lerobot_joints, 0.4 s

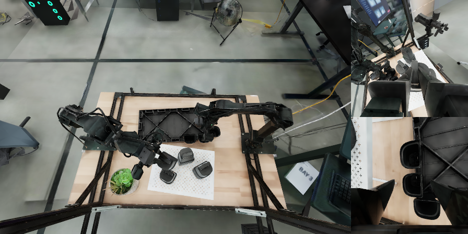R joints -13 94 73 -60 -17 -9, 26 -133 137, -26 23 -94, 96 -1 -27, 79. L joints -24 88 103 -51 -8 14, -168 64 382, -23 -78 -58, -85 45 -26, 11. Camera -257 21 941, 43 1 -90, 2 -100 0
{"right_j1.pos": -12.9, "right_j2.pos": 93.6, "right_j3.pos": 73.3, "right_j4.pos": -59.6, "right_j5.pos": -17.0, "right_j6.pos": -9.2, "right_grip.pos": 99, "left_j1.pos": -24.5, "left_j2.pos": 88.3, "left_j3.pos": 102.8, "left_j4.pos": -50.8, "left_j5.pos": -8.1, "left_j6.pos": 14.0, "left_grip.pos": 14}

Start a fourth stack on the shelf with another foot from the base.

{"right_j1.pos": -6.8, "right_j2.pos": 96.8, "right_j3.pos": 74.8, "right_j4.pos": -65.1, "right_j5.pos": -8.0, "right_j6.pos": -11.2, "right_grip.pos": 100, "left_j1.pos": -25.7, "left_j2.pos": 93.5, "left_j3.pos": 107.0, "left_j4.pos": -51.7, "left_j5.pos": -1.6, "left_j6.pos": 1.8, "left_grip.pos": 0}
